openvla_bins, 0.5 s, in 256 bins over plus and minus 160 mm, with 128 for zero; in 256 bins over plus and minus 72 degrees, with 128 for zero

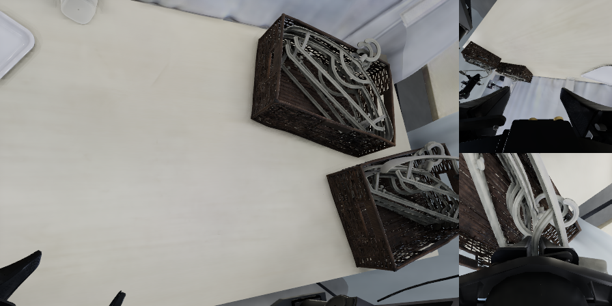R 559 53 806, -8 8 99, 46 -88 11, 11. L -175 148 376, 20 -39 90, -89 -45 0, 99. Camera 684, 45 -27 -85

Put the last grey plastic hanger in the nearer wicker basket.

118 131 144 130 128 128 0 128 128 128 128 128 128 255
